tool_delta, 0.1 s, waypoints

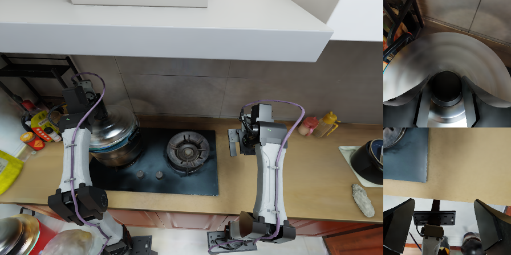R 217 570 356, -1 88 47, 100 -2 6, 87. L -420 518 545, -26 42 87, 96 -1 29, 41. Camera 873, 1 76 65, 100 -1 0

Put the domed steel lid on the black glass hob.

L496500498499497502459
